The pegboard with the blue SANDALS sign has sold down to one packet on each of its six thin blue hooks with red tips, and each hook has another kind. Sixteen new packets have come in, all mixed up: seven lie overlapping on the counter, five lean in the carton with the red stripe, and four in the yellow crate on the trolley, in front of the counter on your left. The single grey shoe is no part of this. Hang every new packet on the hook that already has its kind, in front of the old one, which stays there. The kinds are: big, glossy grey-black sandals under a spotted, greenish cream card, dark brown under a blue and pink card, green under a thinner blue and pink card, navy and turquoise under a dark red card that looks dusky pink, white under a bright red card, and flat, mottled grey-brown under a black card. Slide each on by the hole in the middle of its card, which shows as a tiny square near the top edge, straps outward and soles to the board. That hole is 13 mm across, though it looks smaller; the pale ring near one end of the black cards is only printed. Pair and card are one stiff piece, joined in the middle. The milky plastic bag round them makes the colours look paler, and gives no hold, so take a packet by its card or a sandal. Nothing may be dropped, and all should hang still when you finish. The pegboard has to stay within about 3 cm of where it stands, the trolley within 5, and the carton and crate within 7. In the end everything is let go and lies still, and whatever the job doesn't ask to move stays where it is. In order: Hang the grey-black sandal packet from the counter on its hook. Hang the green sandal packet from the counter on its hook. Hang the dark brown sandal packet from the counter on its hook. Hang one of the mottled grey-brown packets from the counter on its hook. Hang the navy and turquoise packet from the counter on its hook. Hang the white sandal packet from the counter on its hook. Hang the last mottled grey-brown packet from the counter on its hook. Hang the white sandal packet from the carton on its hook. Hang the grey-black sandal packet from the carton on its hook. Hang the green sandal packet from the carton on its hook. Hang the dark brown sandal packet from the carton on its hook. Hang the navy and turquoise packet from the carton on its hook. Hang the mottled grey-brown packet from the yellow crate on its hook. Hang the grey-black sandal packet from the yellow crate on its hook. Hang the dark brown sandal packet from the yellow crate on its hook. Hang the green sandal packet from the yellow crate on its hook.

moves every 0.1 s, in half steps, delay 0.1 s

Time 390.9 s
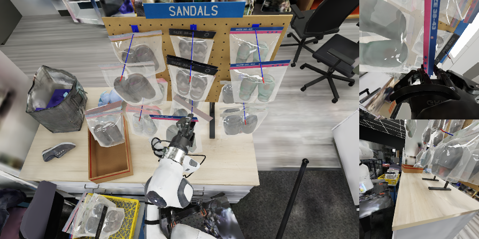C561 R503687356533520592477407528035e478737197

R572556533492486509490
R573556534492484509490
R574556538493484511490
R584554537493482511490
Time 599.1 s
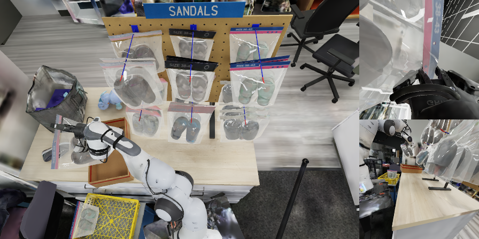C561 R334720372402495521497407464040e481730288

R575462513486526488490
R581464511486528488490
R594462516484532488490
R576468509487526491490
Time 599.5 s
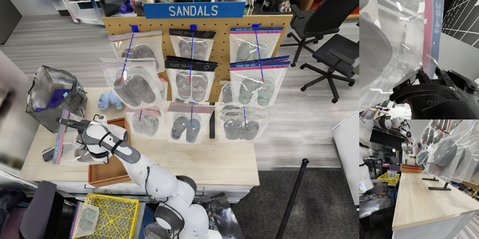C561 R342716376405500530490406468040e483726282

R583466504487528491490
R589468503486530494490
R600466506486534494490
R608462505486538496490
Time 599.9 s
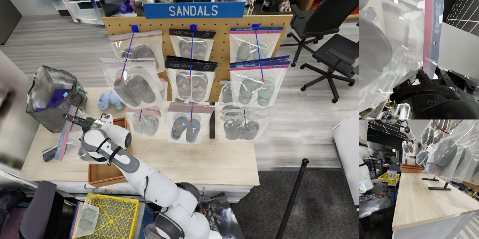C561 R352712379409505542483405474040e485722273

R613462502487540498490
R614462497487540498490
R615464495487540500490
R617466494488540502490
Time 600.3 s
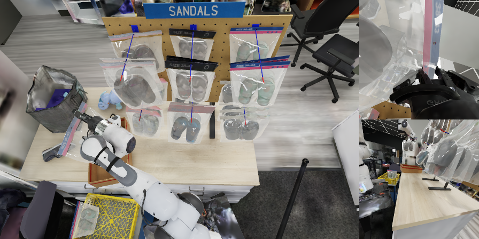C561 R365708382418509556476405481040e486719263

R617468494489540503490
R619468492489540505490
R618468490490540507490
R617468488490540509490e485504394
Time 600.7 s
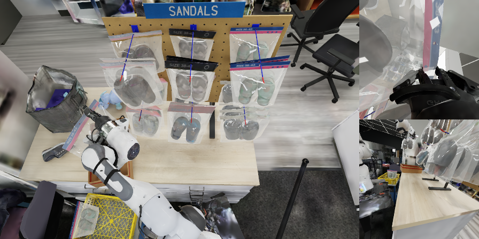C561 R380705383428512569473404489040e486718251

R617468486493542511490e476510392
R616466484495542512490
R614466483495542512490
R613464481498542513490
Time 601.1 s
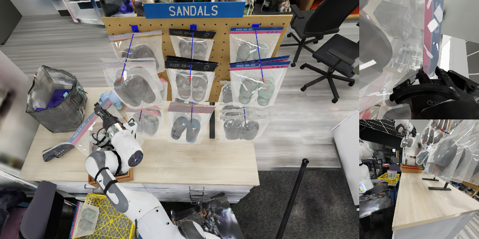C561 R395702385441512580474404496040e483718240

R610464477498542513490
R599468476498540513490
R597466475500540513490
R597464475502540514490
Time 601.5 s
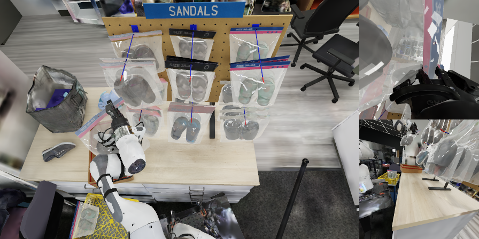C561 R411698385457511589477403501040e476722229

R593462474504540513490
R592460472506540513490
R592456472508542514490
R585456470510538514490
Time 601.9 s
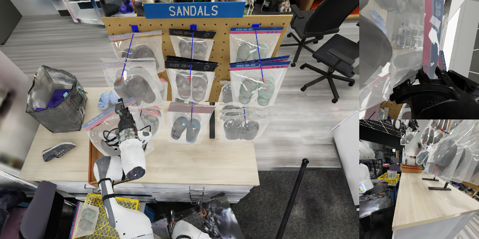C561 R425694384473508596481402502040e466728222

R586452468513540515490e408574471
R584448466515540514490
R573450466515536514490
R568442469516534512490
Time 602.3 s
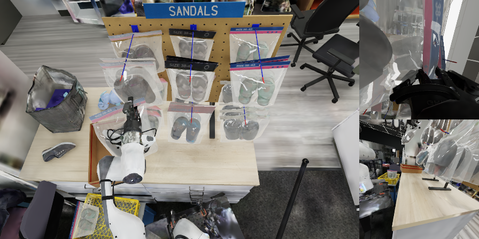C561 R438689383490502599484401501040e455736219

R563436473518532511490
R549432481518526511490
R534430488516520510490
R513436494511512509490
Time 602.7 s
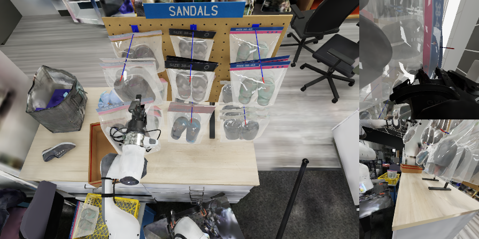C561 R448684381505496600486401496040e446742221

R499440496507506508490
R489450493507502508490
R488458489505500509490
R488466487505498509490
